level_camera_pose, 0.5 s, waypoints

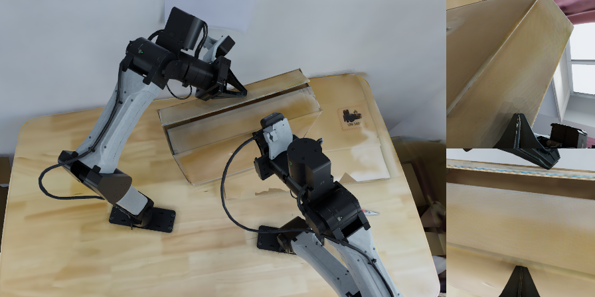R 76 627 272, -48 43 77, 85 0 53, 0. L 41 589 369, 85 52 -6, 51 -84 -19, 0. Camera 970, 0 93 36, 100 0 0
R519657318452543577585500553000 L510647342585552494551416481000

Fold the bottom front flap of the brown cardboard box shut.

R519657319453544577585500552000 L509651343581558501558420485000
